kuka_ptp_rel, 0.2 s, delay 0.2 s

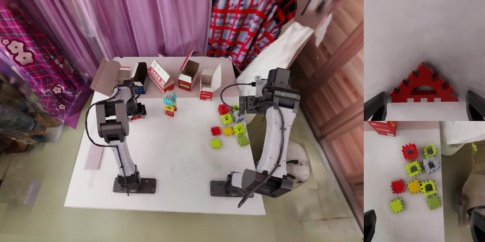R joints -12 78 98 -84 -5 -11, 278 -272 294, 44 1 -90, 2 -100 0, 98. L joints 7 117 81 -56 0 -11, 362 277 13, -3 -1 -100, 32 -95 0, 83. Camera -140 3 944, 47 1 -88, 4 -100 0

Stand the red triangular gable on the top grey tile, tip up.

R: GRIP(98.2)
L: PTP_REL {A1 0.19, A2 -0.36, A3 0.20, A4 -0.13, A5 0.24, A6 0.20}
L: GRIP(78.0)
